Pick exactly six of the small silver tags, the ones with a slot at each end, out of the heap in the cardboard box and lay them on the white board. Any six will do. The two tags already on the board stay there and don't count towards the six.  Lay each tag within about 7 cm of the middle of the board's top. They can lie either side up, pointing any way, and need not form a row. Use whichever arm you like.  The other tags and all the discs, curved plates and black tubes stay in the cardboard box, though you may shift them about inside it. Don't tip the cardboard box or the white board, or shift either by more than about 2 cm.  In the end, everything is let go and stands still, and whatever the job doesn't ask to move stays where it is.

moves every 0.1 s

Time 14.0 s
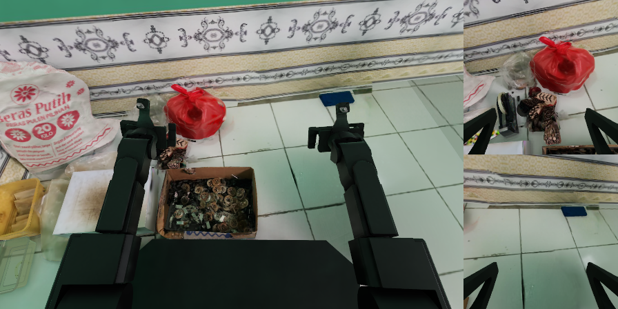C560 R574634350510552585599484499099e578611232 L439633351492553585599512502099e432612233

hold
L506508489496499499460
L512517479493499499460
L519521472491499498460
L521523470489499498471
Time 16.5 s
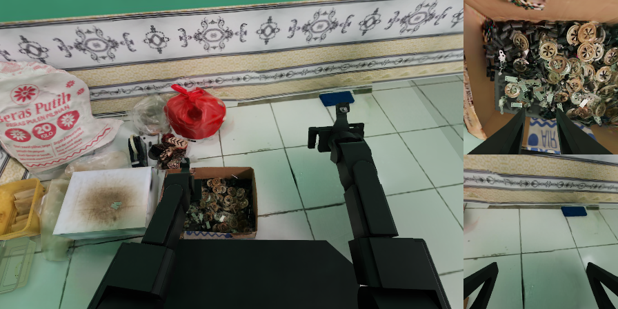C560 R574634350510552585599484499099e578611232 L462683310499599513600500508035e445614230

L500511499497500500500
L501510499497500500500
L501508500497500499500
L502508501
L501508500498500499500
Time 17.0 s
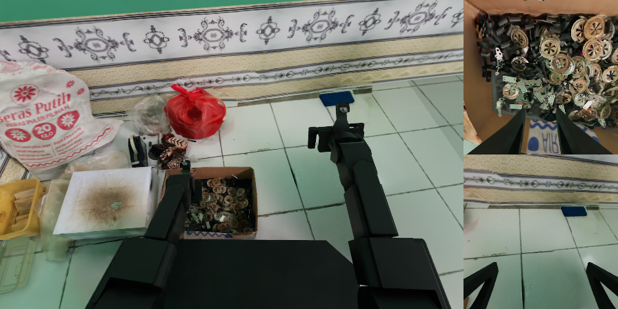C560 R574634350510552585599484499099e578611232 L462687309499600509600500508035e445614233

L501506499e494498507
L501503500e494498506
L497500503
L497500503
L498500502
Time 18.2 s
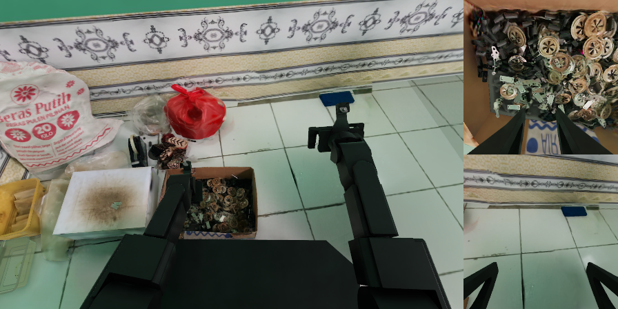C560 R574634350510552585599484499099e578611232 L463689309500600508600499508035e444614235

L498518482496499500500
L498526481495499500500
L499527487495498499500
L500524490494498499500
L500512498497499500500
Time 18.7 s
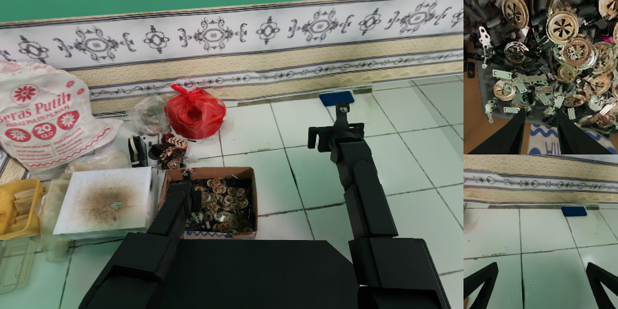C560 R574634350510552585599484499099e578611232 L461699304499600502600500509035e444613237

L503509500
L505511498
L505511496
L506509497
L506508498
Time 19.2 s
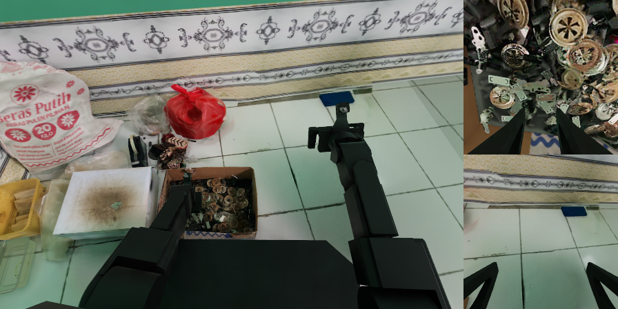C560 R574634350510552585599484499099e578611232 L460704304499600502600501509035e444613241

L506508498
L505508498e500498509
L505507498e499498509
L502503499
hold
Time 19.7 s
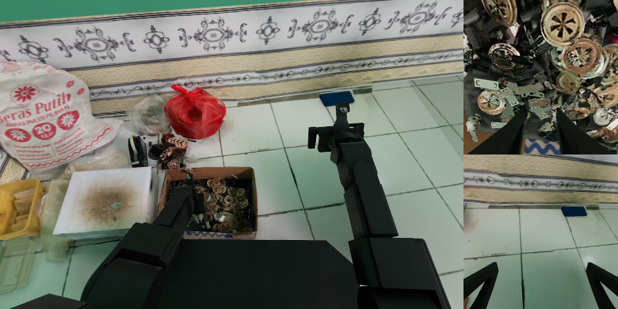C560 R574634350510552585599484499099e578611232 L462707304501600501600499510035e444612244

hold
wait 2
L500503499
L500506499
L500507499
L502504500
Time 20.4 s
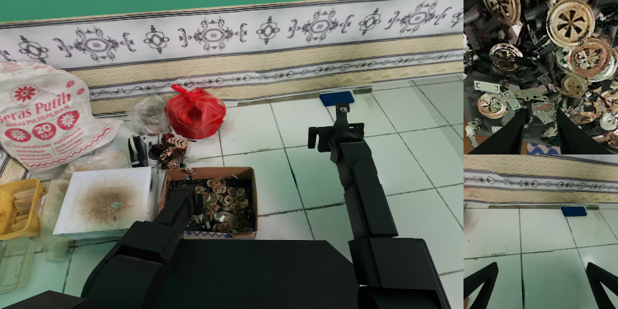C560 R574634350510552585599484499099e578611232 L461709304500600501600500510035e444612245

L503501500
L503500500
L503500500
L504500500
L504499501
L502499501
L502499501
L502499500
L502499501
L502499501
L502499501
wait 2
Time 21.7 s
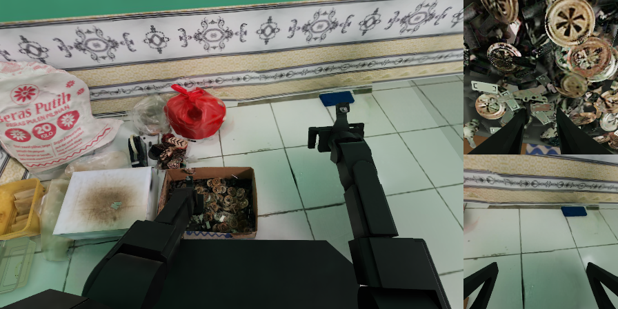C560 R574634350510552585599484499099e578611232 L462709304500600501600500510035e444612246

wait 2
L501502500
L501505500
L501507498
L499505495
L499504495
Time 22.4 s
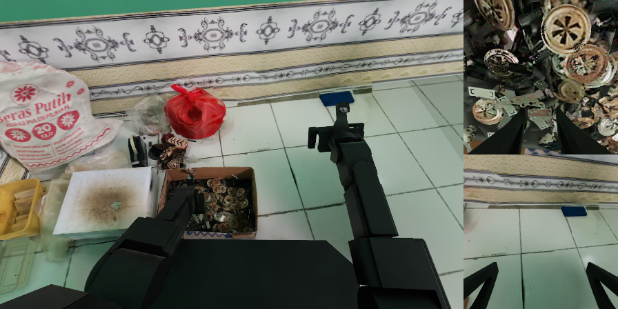C560 R574634350510552585599484499099e578611232 L462710305500600502600500510035e445611248

L499504495
L499504494
L499504494
L499504494
L499504494
L499504494
L499504494
L499504494
L499504494
L499504495
L499504494
L499505493
L499506492
L499506491
L498506491
L499506492
L498506492
L498506491
L499506491
L499506491
L499506491
L498506491
L499506491
L499506491
L498506491
L499506491
L499499492
L499493493
L499493496
L498498497
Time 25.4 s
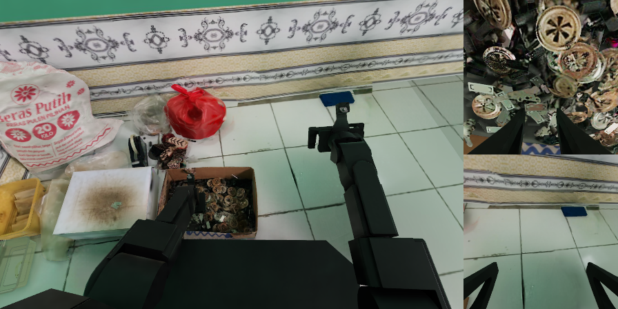C560 R574634350510552585599484499099e578611232 L463708305501600501599498510035e445612246

L497501496
L497501496
L496501496
L496501496
L497501495
L497502496
L497501498
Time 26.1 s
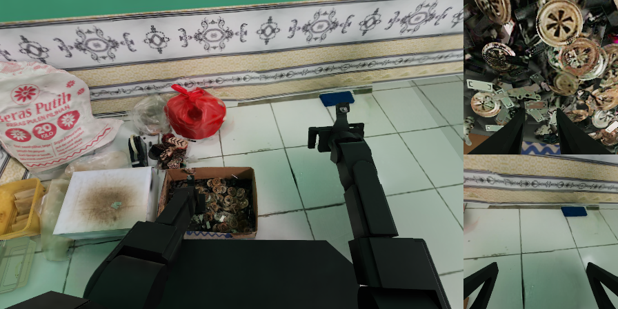C560 R574634350510552585599484499099e578611232 L463708304501600501599498510035e445612245

L497500500
hold
hold
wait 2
L499503499
L499506498
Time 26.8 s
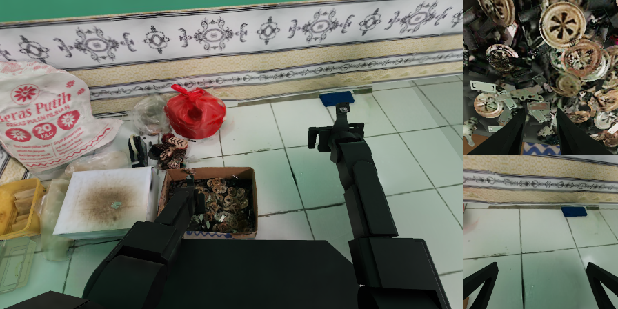C560 R574634350510552585599484499099e578611232 L463708304501600502600499510035e445612245

L498505497
L499504496
hold
hold
hold
hold
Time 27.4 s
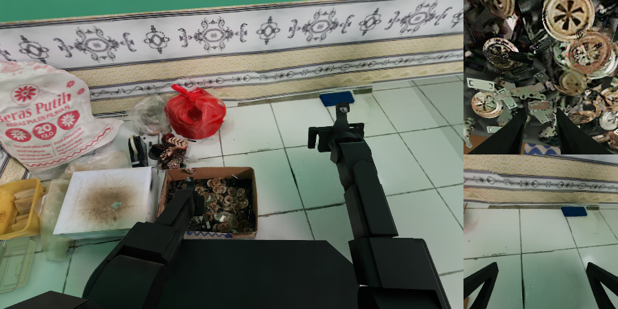C560 R574634350510552585599484499099e578611232 L462710303500600501600500510035e445612245

hold
L500499502
hold
hold
hold
L500503501
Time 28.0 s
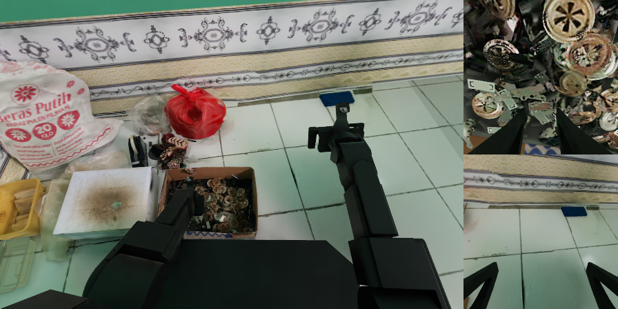C560 R574634350510552585599484499099e578611232 L462710303500600501600500510035e445612246

L500505502
L500504500
L502502499
L502501498
L502501498
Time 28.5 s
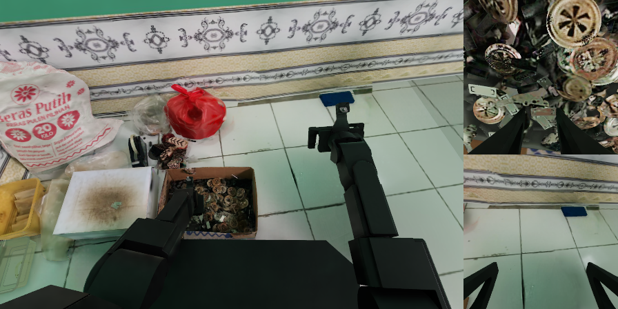C560 R574634350510552585599484499099e578611232 L461711304500600501600500509035e445611248

L503500499
L503500499
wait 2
L501500499499499499495
L501500499499499499495
L501500500500500500495
L501500500500500500495
L501500500500500500495
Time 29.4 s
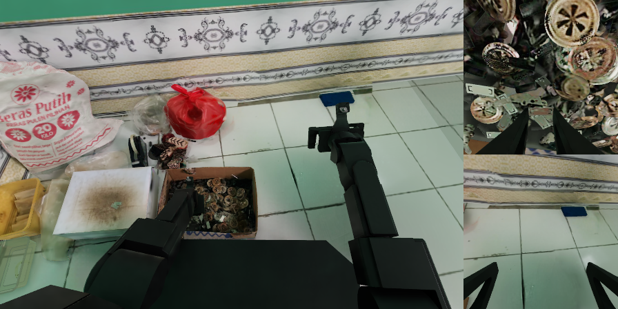C560 R574634350510552585599484499099e578611232 L462711304501600501600499510026e445611248

L500500500500500500495
L499500500500500500495
L499500500500500500495
L499500500500500500495
L499500500500500500509
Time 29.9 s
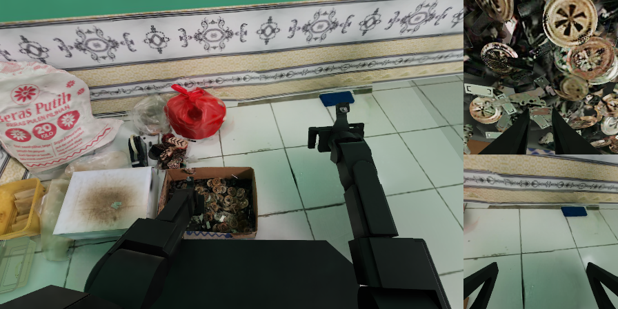C560 R574634350510552585599484499099e578611232 L462711304501600501600499510024e445611248

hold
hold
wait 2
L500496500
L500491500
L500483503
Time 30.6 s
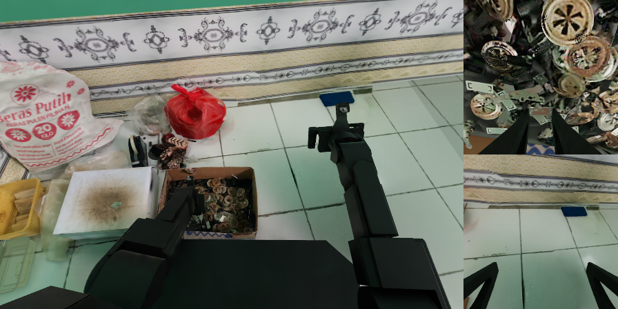C560 R574634350510552585599484499099e578611232 L463710303501600499599499510024e445611247

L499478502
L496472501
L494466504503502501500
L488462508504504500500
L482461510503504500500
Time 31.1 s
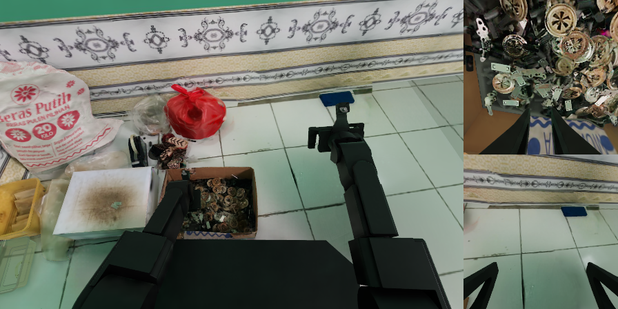C560 R574634350510552585599484499099e578611232 L460695303503600496599497510024e440613237

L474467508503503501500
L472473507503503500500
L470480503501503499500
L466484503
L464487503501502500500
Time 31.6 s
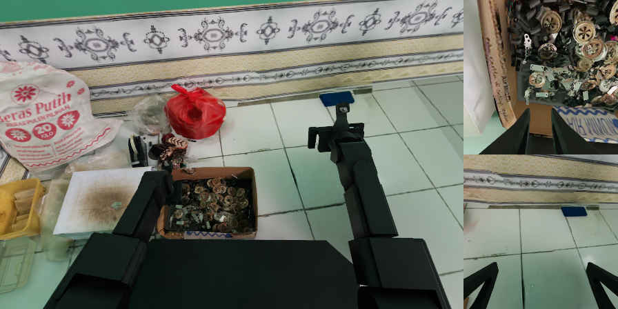C560 R574634350510552585599484499099e578611232 L447686306503600497600497505024e430611234

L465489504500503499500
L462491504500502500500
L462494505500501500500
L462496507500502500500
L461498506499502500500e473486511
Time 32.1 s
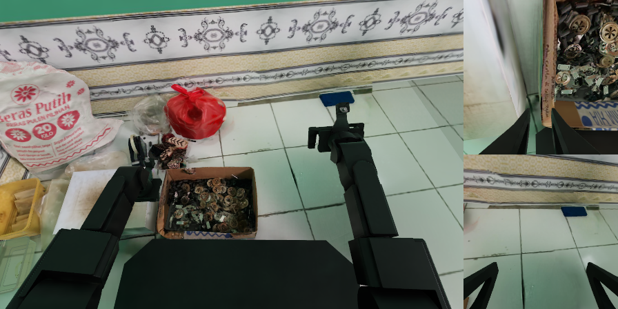C560 R574634350510552585599484499099e578611232 L430682307508600496600492500024e418606236

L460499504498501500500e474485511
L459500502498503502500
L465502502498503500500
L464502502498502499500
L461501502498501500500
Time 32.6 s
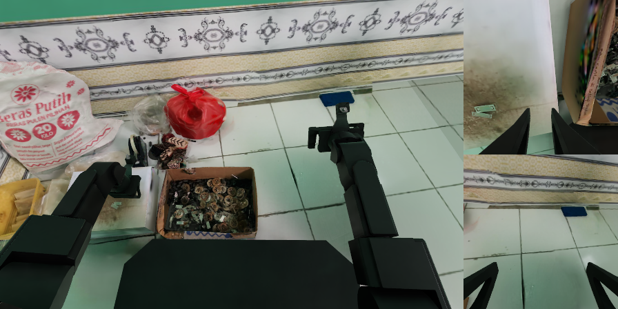C560 R574634350510552585599484499099e578611232 L412682310509599494599490495024e407600242

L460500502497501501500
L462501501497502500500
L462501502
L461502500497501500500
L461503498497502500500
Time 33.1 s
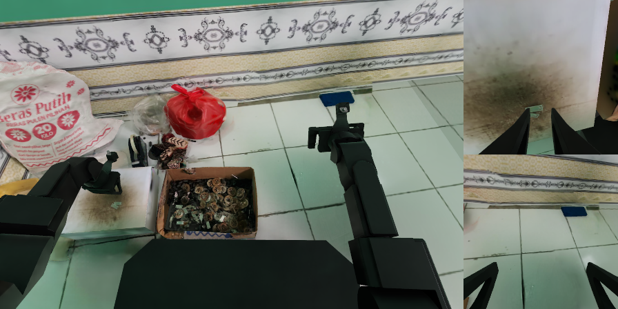C560 R574634350510552585599484499099e578611232 L395682313512599493599488491024e401591253

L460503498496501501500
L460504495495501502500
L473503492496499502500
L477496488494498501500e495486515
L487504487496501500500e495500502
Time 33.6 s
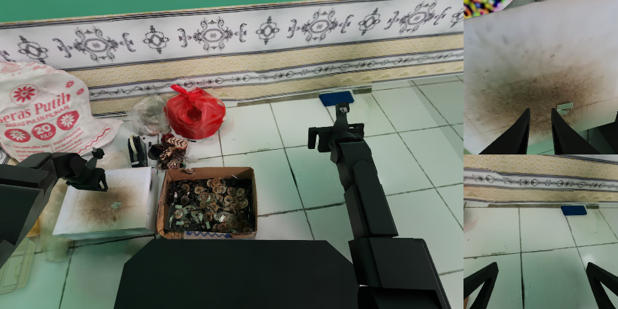C560 R574634350510553584599484499099e578611232 L383681314512599490599487489024e398580268

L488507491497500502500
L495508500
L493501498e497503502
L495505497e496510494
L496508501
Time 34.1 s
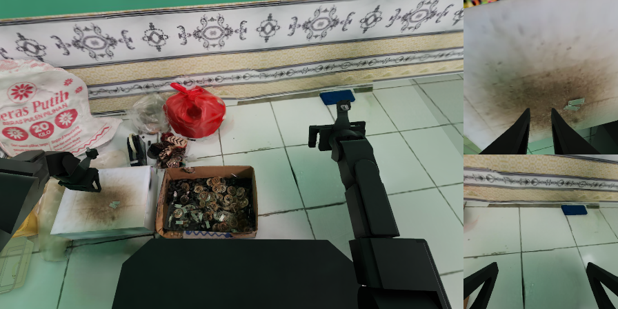C560 R581625347510553584599484499099e585605229 L387673311511599488599488490024e405570269

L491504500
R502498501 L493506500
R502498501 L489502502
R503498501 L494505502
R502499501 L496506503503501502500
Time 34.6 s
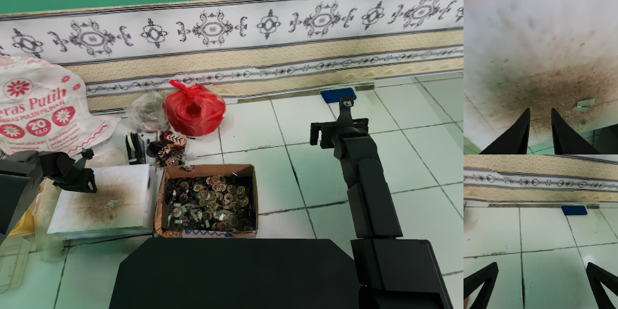C560 R577623348510553584599483499099e582605230 L380672312511599488599488491024e399571269

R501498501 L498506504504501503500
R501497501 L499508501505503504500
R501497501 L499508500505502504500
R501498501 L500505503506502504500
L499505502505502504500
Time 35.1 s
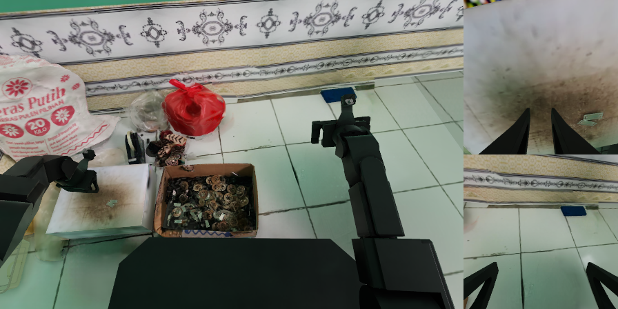C559 R578621351511552584599483498099e581605233 L380674317505600495599495489024e398575265

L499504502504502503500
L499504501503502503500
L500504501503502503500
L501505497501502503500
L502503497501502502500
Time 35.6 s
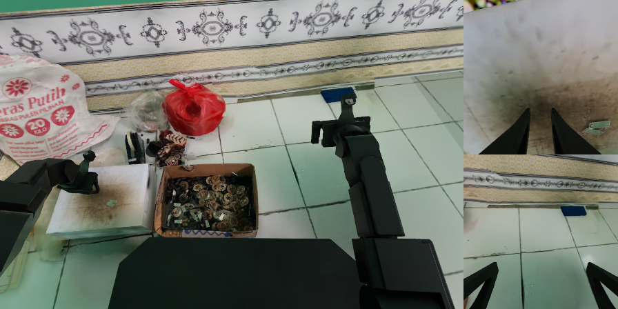C559 R578621351511553584599483498099e581605233 L379676318501600500599499489024e398577262

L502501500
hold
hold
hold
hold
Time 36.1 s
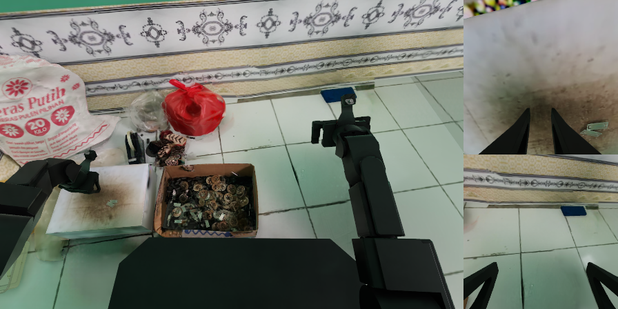C559 R578621351511553584599483498099e581605233 L380676318501600501599499488024e398578261

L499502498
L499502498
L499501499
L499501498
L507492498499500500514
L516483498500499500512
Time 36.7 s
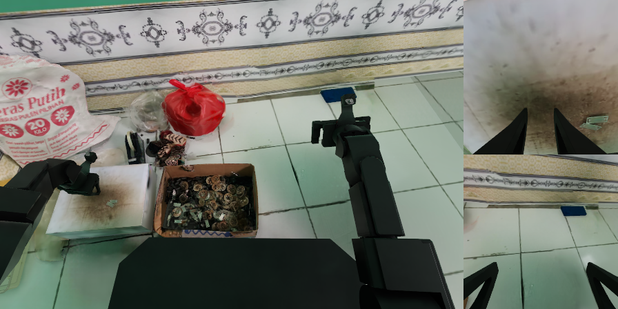C559 R578621351511553584599483498099e581605233 L381675315499600497599500489032e397580257

L528483503504499499506
L536486507504500499500
L541489509504500498500
L547494508504500497500
L546498502503499497500
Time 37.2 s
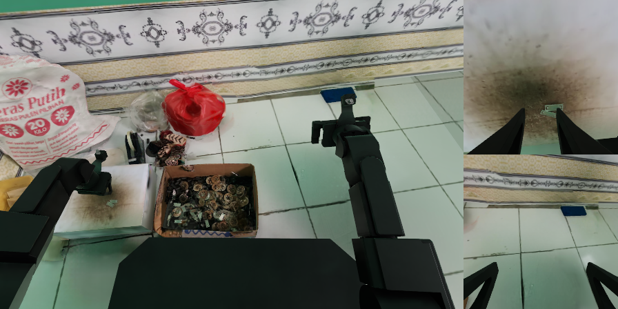C559 R578621351511553584599483498099e581605233 L395670314498600499600502492035e400587244

L544498500502498497500
L543498500501498497500
L543498502502498498500
L541498501502498499500
L542500498501498498500
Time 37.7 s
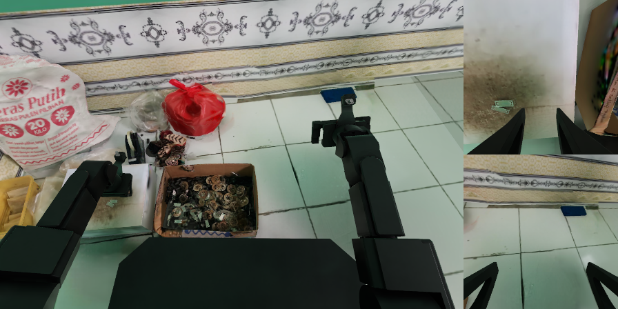C559 R578621351511553584599483498099e581605233 L411669312499600500600501498035e407593238

L541500499501498498500
L541500499501498498500
L542500498501498498500
L543500497501498499500
L544502496500498499500
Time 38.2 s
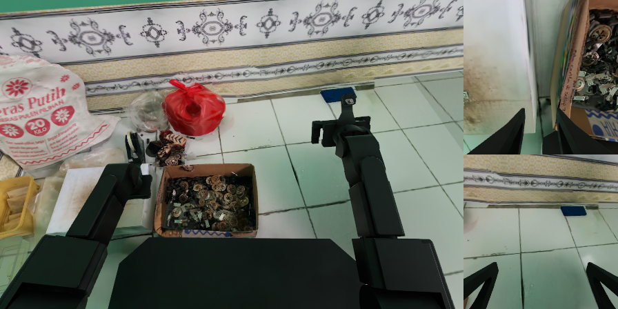C559 R578621351511553584599483498099e581605233 L428669310499600501600501505035e417599235

L545502497500499498500e518509500
L543503497500499498500e517508501
L541504496500499498500
L543507495500498498500
L544510495
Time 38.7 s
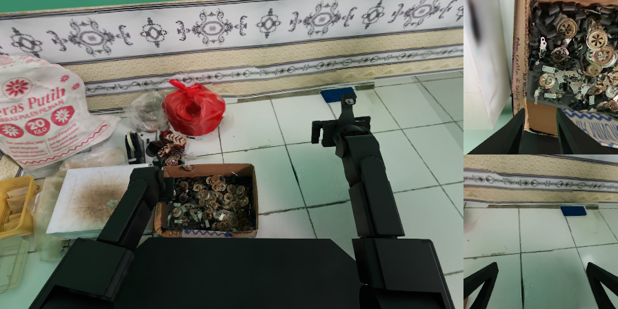C559 R578621351511553584599483498099e581605233 L447671308500600501599500511035e427604234

L541513495500499498500
L537517495499498499500
L533525492498498499500
L531530491497499499500
L522531493497499500500
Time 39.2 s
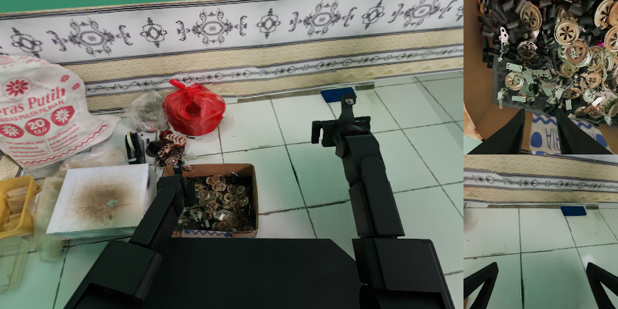C559 R578621351511553584599483498099e581605233 L462679306501600503599499515035e438607235

L515529496497499500500
L510523500
L507513502
L506512502
L506513502
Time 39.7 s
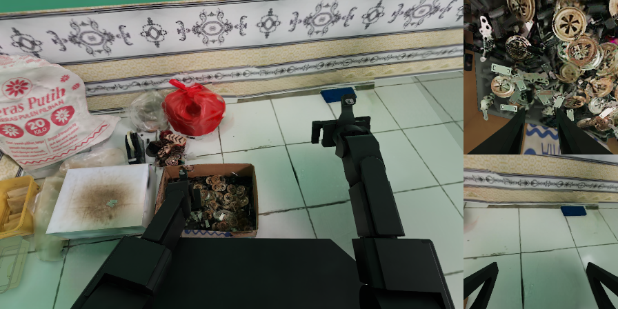C559 R578621351511553584599483498099e581605233 L464688305499600502599501515035e442607237

L507513501
L506511502
L506510502
L505509503
L506509502499498498500
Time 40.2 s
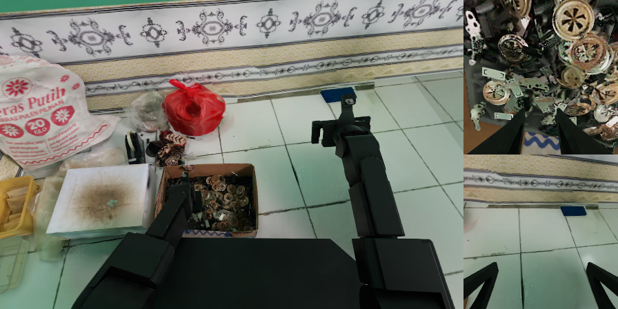C559 R578621351511553584599483498099e581605233 L464692305499600501599501515035e443607240

L506508503
L506505502
L506502503
L506501503
L506501504
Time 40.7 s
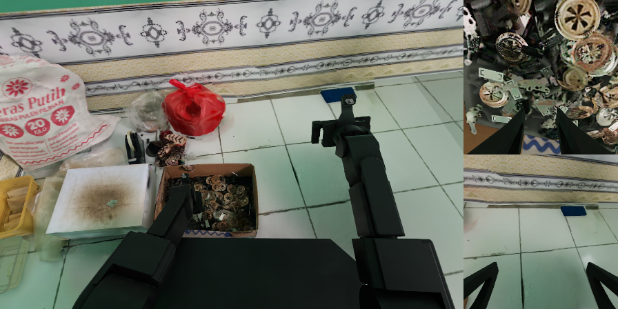C559 R578621351511553584599483498099e581605233 L465694304499600501599500516035e444607240

L505501504
L504500503
L502501501
hold
hold
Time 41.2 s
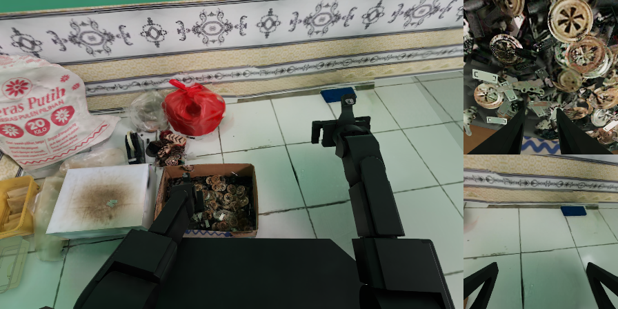C559 R578621351511553584599483498099e581605233 L466694305501600500599499516035e444607242

hold
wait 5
L500504500
L499507500
L499508500
L499505499
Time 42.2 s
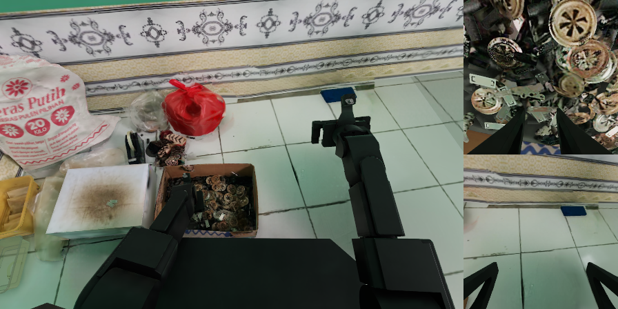C559 R578621351511553584599483498099e581605233 L466695306501600501599499517035e445606243

L500503499
hold
hold
hold
hold
L500503500
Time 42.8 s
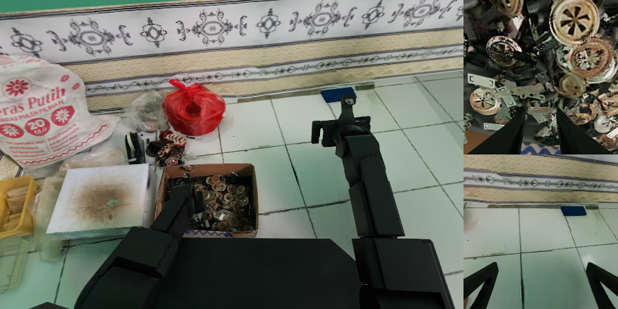C559 R578621351511553584599483498099e581605233 L466696305501600501599499516035e445606243

L500506501
L499507500
L499505499
L499503498
L500502498
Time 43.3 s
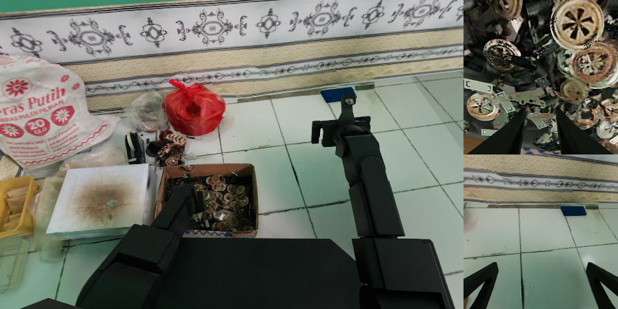C559 R578621351511553584599483498099e581605233 L465697306501600501599499516035e445606245

L500502498
hold
L500501498
L500501498
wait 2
L500501499500500500495
L500501500500500500495
L500501500500500500495
L500501500500500500495
L500501500500500500495
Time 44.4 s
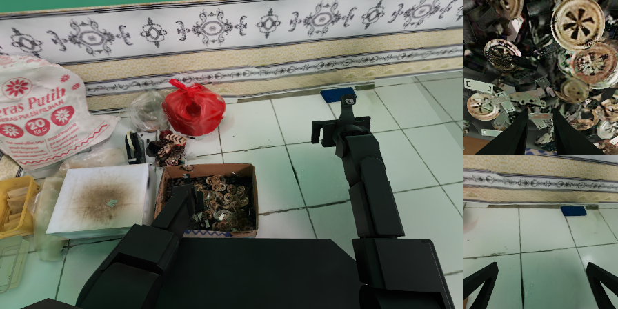C559 R578621351511553584599483498099e581605233 L465698306501600501599499517026e445606245

L500501500500500500495
L501501500500501500495
L501501500500501500495
L501501500500500500495
L500501500500500500508
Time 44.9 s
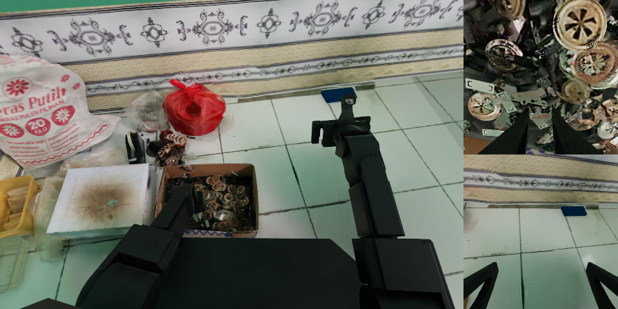C559 R578621351511553584599483498099e581605233 L465698306501600501599499517025e445606245

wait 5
L499501499
hold
hold
hold
hold
L499499500
L499497500
L499492501
L500487501
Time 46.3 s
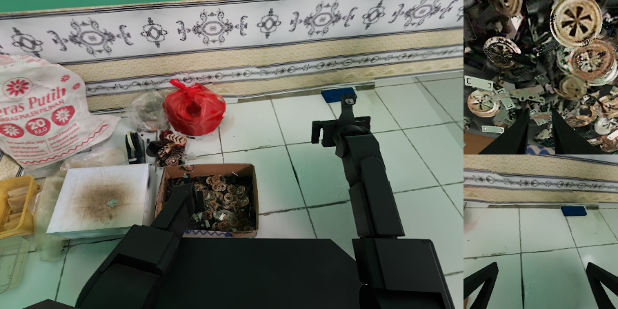C559 R578621351511553584599483498099e581605233 L466696305502600499599498517025e445606244

L499483502
L497480502
L495486504503501502500
L495493505503501502500
L495497502
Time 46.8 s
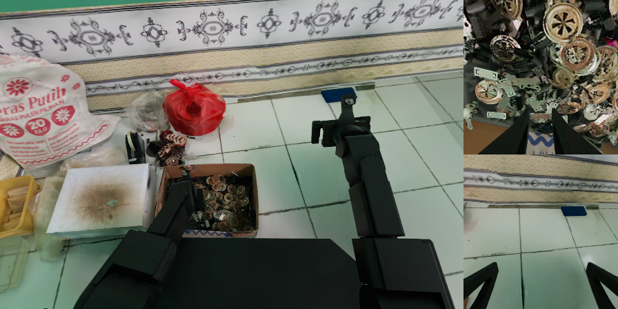C559 R578621351511553584599483498099e581605233 L467691306503600500598497517025e444607241

L495498501
L495498501
L495499501
L497500500
hold
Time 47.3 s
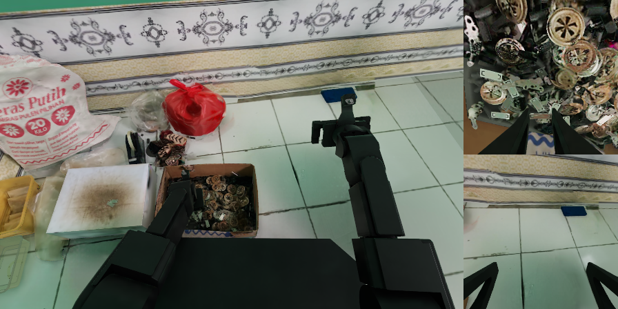C559 R578621351511553584599483498099e581605233 L466690306501600501599499517025e443607240

hold
hold
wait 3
L498486500
L496471501
L488464507
